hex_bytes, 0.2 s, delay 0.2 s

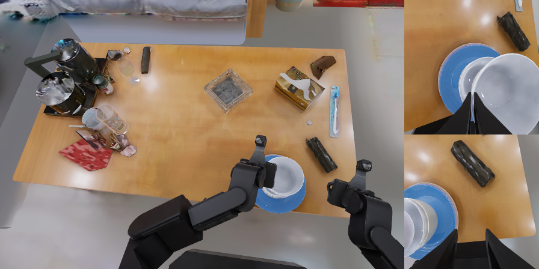R 312 790 133, -4 89 45, 94 19 -29, 35. L 106 775 189, 37 88 30, 91 -28 -31, 3. Base. Camera 932, -10 92 38, 99 11 0

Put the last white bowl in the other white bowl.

800800800800800800A4C80B7E87FB8088057FFFFF800800800
